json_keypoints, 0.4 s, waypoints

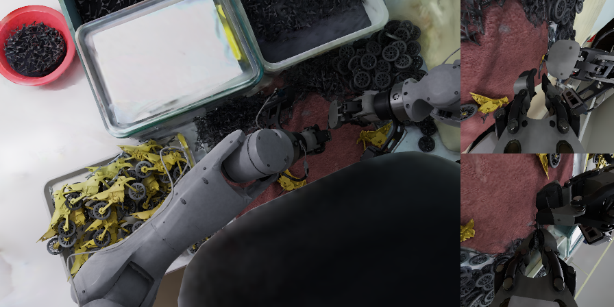R 304 -255 92, 23 62 -75, 33 67 66, 7. L 272 -222 93, 1 -73 -68, -8 -68 73, 9. Camera 194 29 944, 14 -6 -99, -37 -93 0
{"right": {"points": [276.0, -330.1, 181.3, 299.1, -264.4, 82.7, 308.0, -246.5, 100.4]}, "left": {"points": [270.5, -134.6, 174.6, 270.5, -232.3, 103.4, 272.7, -212.5, 82.2]}}

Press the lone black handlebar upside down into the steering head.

{"right": {"points": [273.3, -328.1, 181.6, 297.9, -261.0, 84.7, 305.4, -247.9, 97.7]}, "left": {"points": [269.7, -87.6, 190.2, 266.0, -186.6, 119.8, 270.8, -160.2, 92.7]}}
